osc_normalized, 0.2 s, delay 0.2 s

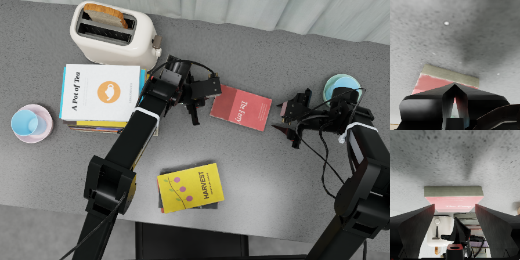R 441 -276 48, 19 69 -70, -96 28 1, 61. L 500 -59 45, 7 -59 -80, 99 14 -2, 0. Camera 310 -9 961, 10 -2 -99, -1 -100 2

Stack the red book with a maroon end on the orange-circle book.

[0.009, 0.002, -0.047, 0.000, 0.000, 0.000, -0.42, 0.001, -0.009, -0.049, -0.001, 0.000, 0.001, 1.00]
